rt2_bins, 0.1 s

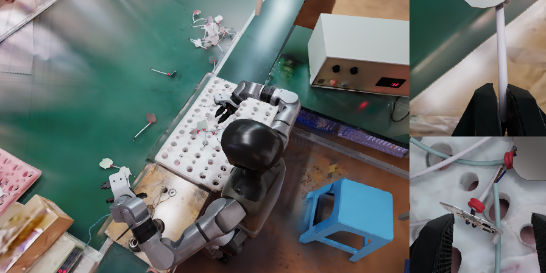R 262 -229 112, 31 61 -73, 76 -62 -19, 35. L 325 224 161, 49 -38 -79, -55 -83 5, 4. Camera -50 303 983, 30 -42 -86, -81 -58 0

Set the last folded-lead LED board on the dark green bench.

0 127 127 127 122 131 128 170 126 135 127 128 127 132 253
